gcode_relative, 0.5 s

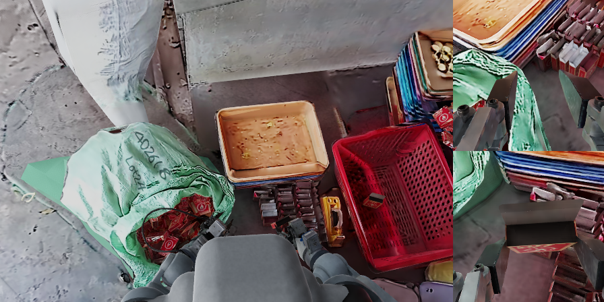R 300 -176 240, 66 30 -69, 39 -92 -2, 58. L 326 26 275, 65 -52 -55, -71 -68 -19, 39. Camera -1 24 1517, 43 -1 -90, -6 -100 -2

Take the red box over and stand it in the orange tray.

T1 G91 G1 X55.0 Y40.1 Z21.4 A0.7 B-2.7 C3.6 S54.8
T2 G91 G1 X8.4 Y-82.1 Z-0.3 A3.4 B-1.4 C-13.2 S34.4
